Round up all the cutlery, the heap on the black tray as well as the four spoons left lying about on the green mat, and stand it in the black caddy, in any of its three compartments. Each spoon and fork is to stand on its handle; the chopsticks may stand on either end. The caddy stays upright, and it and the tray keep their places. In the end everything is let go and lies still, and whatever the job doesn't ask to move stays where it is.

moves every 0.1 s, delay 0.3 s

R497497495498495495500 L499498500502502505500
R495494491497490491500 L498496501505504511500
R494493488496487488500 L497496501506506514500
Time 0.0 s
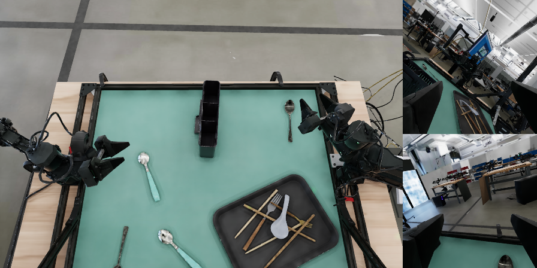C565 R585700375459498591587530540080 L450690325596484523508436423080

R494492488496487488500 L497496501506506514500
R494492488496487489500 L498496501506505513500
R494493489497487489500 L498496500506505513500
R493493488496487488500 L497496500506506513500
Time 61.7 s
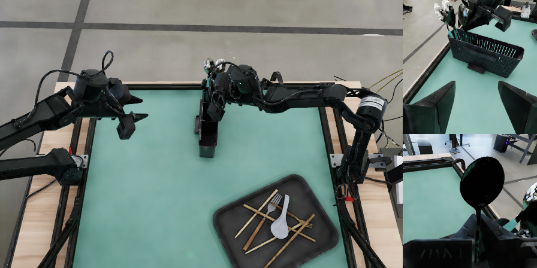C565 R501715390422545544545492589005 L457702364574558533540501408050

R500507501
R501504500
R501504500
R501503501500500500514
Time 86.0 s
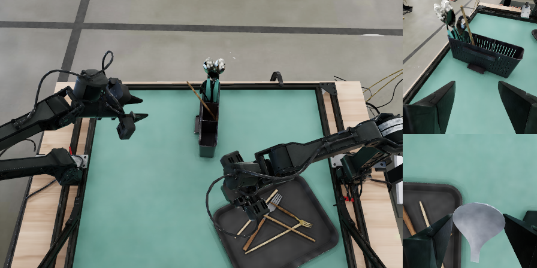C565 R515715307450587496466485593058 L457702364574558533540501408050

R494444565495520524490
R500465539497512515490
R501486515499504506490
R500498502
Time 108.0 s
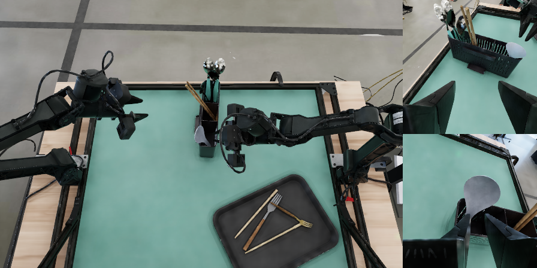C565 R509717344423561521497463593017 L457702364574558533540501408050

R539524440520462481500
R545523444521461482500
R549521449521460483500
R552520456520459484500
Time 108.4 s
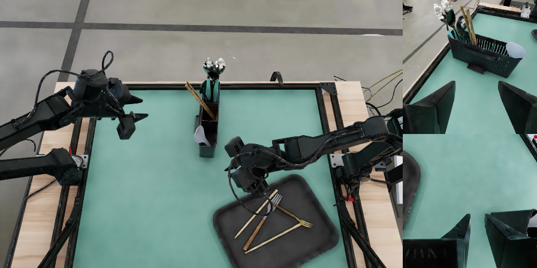C565 R521728317436577504445450567017 L457702364574558533540501408050

R553517463520459485500
R553515471519460486500
R551512478518461487500
R550510484517462488500
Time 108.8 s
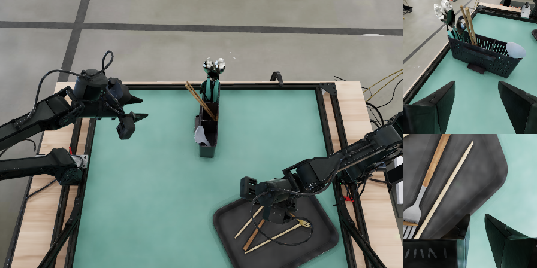C565 R542736297455589496411456510017 L457702364574558533540501408050

R546507489515465490500
R541506494513468491500
R535505497512472492500
R530503500510476493500
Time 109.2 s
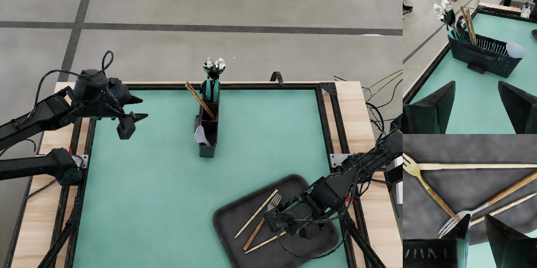C565 R563740289473596499415476453017 L457702364574558533540501408050

R523501501508480495500
R517501501505486496500
R510501501503492497500
R504500501501497499500
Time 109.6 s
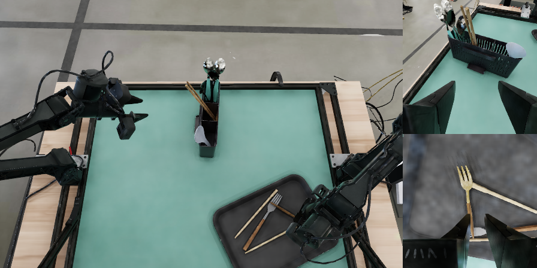C565 R577742289483598505438493422017 L457702364574558533540501408050

hold
hold
hold
hold
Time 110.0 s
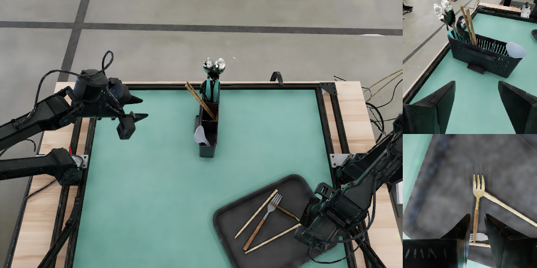C565 R581742290485599507446498416017 L457702364574558533540501408050

R498507500
R496512500501502500500
R495514500
R496512500500503500500
R497513501
R498513500
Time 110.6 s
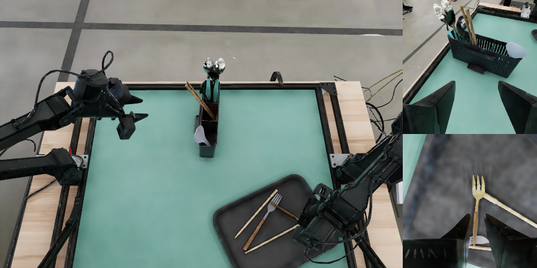C565 R580745289485599508445498417017 L457702364574558533540501408050

R498512500
R498511501
R498510501
R499506501
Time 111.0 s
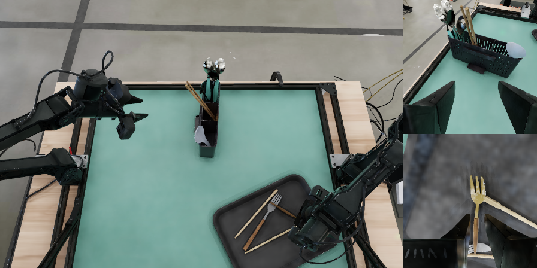C565 R579750290485599508443498418017 L457702364574558533540501408050

R500504500
R499503500
R500502500500499500483
R500501500500500500483
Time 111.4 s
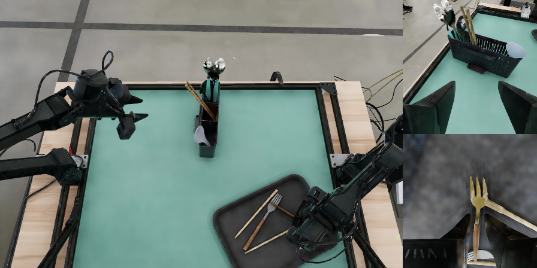C565 R578753290485599508443498418017 L457702364574558533540501408050

R500500500500500500493
hold
hold
hold
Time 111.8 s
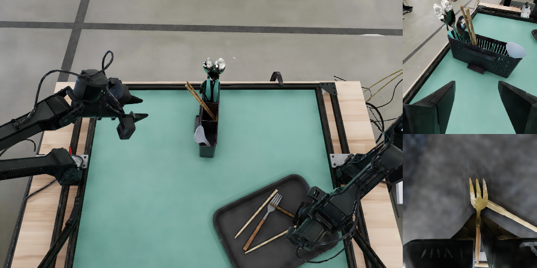C565 R578753290485599508443498418004 L457702364574558533540501408050

R500494500
R500488500
R499484499
R500485500
R499486500
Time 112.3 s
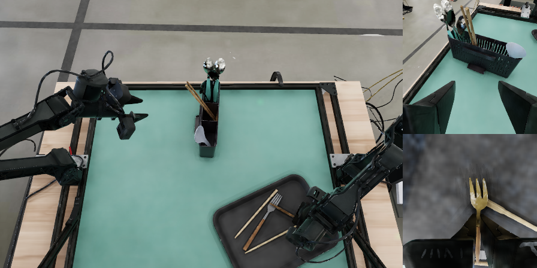C565 R578752290485599508443498418004 L457702364574558533540501408050

R500491500
R499496499
hold
hold
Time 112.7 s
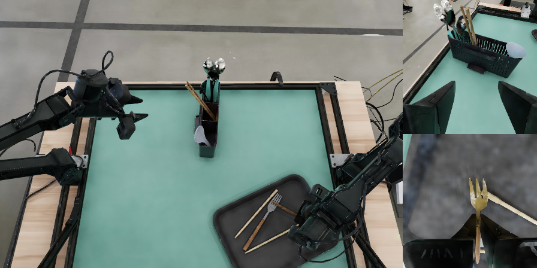C565 R578747290485599508443499418004 L457702364574558533540501408050

hold
R498499499499501501497
R493498499497506502497
R487497499494512503497
R480495499492518505497
R474493499489524506497
R467491501486529507497
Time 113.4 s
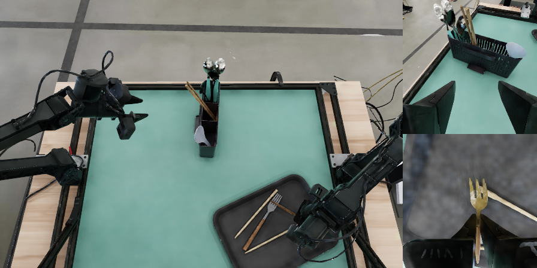C565 R576746290484598507439496421004 L457702364574558533540501408050

R461489505484533508497
R456485509483535509497
R453481515481538510497
R450479521479540511497
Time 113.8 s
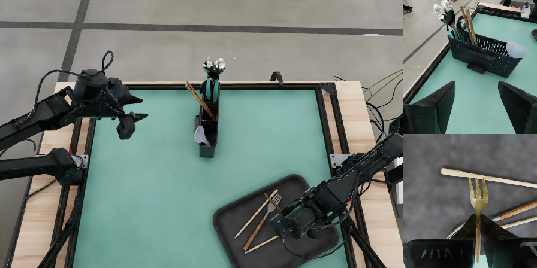C565 R564743289476597498417478449004 L457702364574558533540501408050

R448476527478542513497
R448472534477542513497
R451469541476541514497
R454466547476539515497
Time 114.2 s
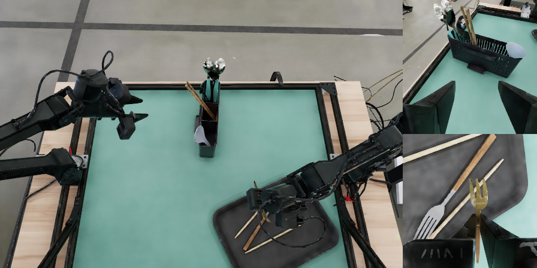C565 R544735295459591491409459506004 L457702364574558533540501408050

R458464552476537516497
R464462556476535517497
R471463558477533516497
R477463558479530516497
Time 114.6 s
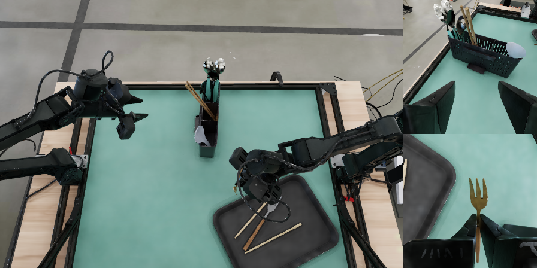C565 R523722312437577493439456566004 L457702364574558533540501408050

R483464556481527516497
R488467553483523516497
R492469548485519515497
R496474541487516513497
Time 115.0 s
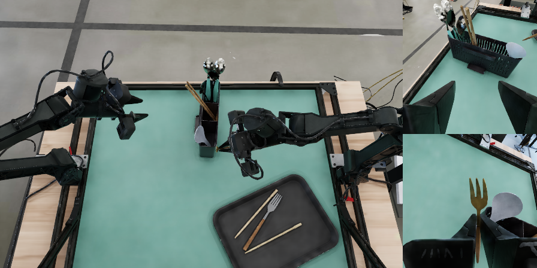C565 R511707337421560505486472595004 L457702364574558533540501408050

R499478533490513510497
R500484524493509508497
R500491513496505505497
R501497505498502502497
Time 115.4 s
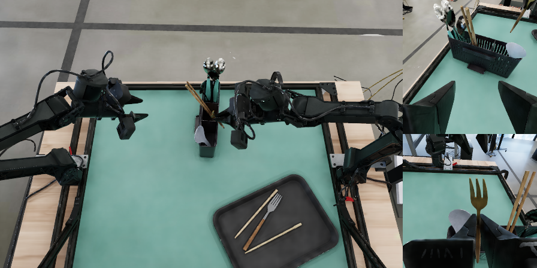C565 R509695356413547517515492598004 L457702364574558533540501408050

hold
hold
hold
hold
